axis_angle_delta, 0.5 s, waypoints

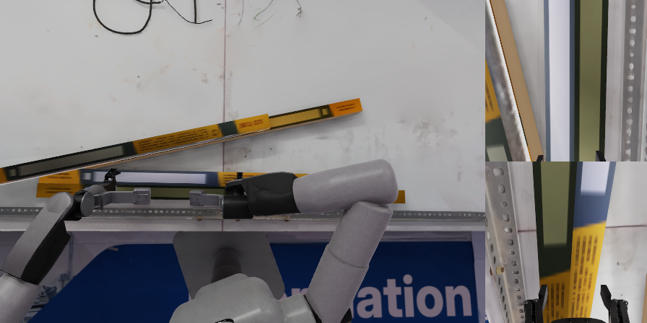R 313 -157 89, 16 -16 -97, 92 -33 20, 69. L 457 213 92, 20 -12 -97, -92 33 -23, 70. Camera 305 -100 1085, 9 -10 -99, -34 -94 6

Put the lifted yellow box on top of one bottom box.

right position: 18.2 5.1 2.8; rotation: 0.69 -0.04 0.72 16.4; gripper: 7.0
left position: 10.8 9.1 2.5; rotation: 0.61 0.19 0.77 15.2; gripper: 7.0
